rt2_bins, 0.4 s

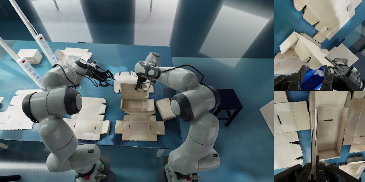R 561 -6 184, -15 35 -92, -99 0 16, 3. L 566 176 254, -4 -78 -62, 72 -45 52, 45. Camera -138 -7 1170, 56 0 -83, 1 -100 1

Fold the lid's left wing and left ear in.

0 128 128 128 128 128 128 254 129 122 132 155 139 149 122
